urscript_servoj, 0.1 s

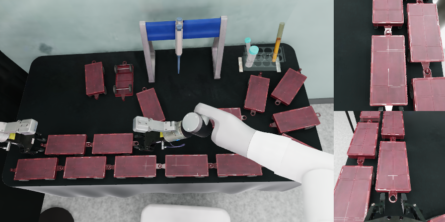R joints 61 18 -92 -74 46 12 29, 374 174 62, -5 82 -57, 100 6 0, 31. L joints -86 70 123 -47 -34 -32 -68, 352 546 59, 2 -35 -94, -100 -6 1, 31. Camera 142 2 886, 39 8 -92, 5 -100 -7
servoj([1.0582, 0.3073, -1.6062, -1.2933, 0.8060, 0.2057, 0.5148]) # right
rq_move(143) # right
servoj([-1.4972, 1.2244, 2.1446, -0.8179, -0.5982, -0.5607, -1.1947]) # left
rq_move(142) # left

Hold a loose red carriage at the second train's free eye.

servoj([1.0820, 0.3910, -1.5977, -1.3441, 0.8123, 0.2069, 0.5457]) # right
rq_move(140) # right
servoj([-1.5928, 1.2935, 2.1398, -1.0000, -0.5241, -0.4465, -1.1842]) # left
rq_move(139) # left
